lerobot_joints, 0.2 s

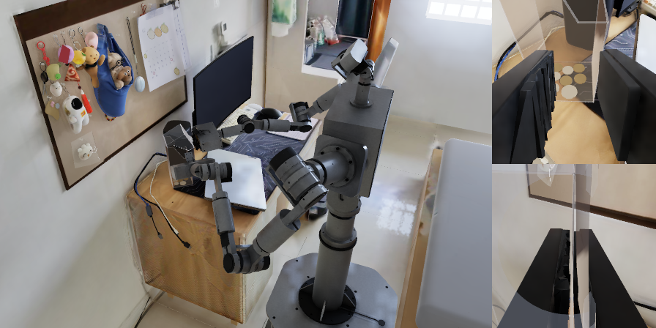R joints 140 -90 -105 -64 31 16 -5, 607 22 234, 77 64 -8, 64 -77 1, 3. L joints 56 90 -72 -106 -22 63 -8, 509 128 218, 59 -64 -49, -74 -68 1, 25. Camera -168 1226 1098, 31 -77 -56, -93 -37 0
{"right_j1.pos": 139.6, "right_j2.pos": -90.1, "right_j3.pos": -105.1, "right_j4.pos": -63.8, "right_j5.pos": 31.3, "right_j6.pos": 16.5, "right_j7.pos": -5.3, "right_grip.pos": 4, "left_j1.pos": 56.5, "left_j2.pos": 89.5, "left_j3.pos": -71.6, "left_j4.pos": -105.6, "left_j5.pos": -21.8, "left_j6.pos": 63.3, "left_j7.pos": -7.6, "left_grip.pos": 35}

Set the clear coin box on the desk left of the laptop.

{"right_j1.pos": 139.0, "right_j2.pos": -93.0, "right_j3.pos": -100.4, "right_j4.pos": -69.1, "right_j5.pos": 27.3, "right_j6.pos": 21.9, "right_j7.pos": -5.2, "right_grip.pos": 0, "left_j1.pos": 56.5, "left_j2.pos": 83.9, "left_j3.pos": -74.3, "left_j4.pos": -111.6, "left_j5.pos": -25.3, "left_j6.pos": 75.7, "left_j7.pos": -11.7, "left_grip.pos": 50}
